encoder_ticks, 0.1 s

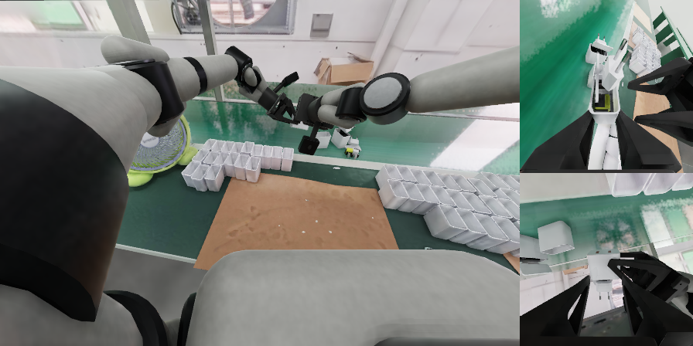R joints -105 51 -100 -117 -46 12 -37, 534 -78 136, 82 10 -57, 6 97 25, 50. L joints -79 15 -61 -53 57 39 -74, 568 -55 104, -22 -80 -56, -86 -11 49, 30. Torso joints 693. Base. Camera 61 60 375, 70 0 -71, 0 -100 0
850,2632,905,722,1520,2188,1623,50,1154,2219,1355,1446,2691,2488,1206,30,693,0,0,2048

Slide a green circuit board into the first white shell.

818,2678,903,709,1563,2108,1623,50,1176,2224,1362,1414,2697,2405,1286,0,693,0,0,2048
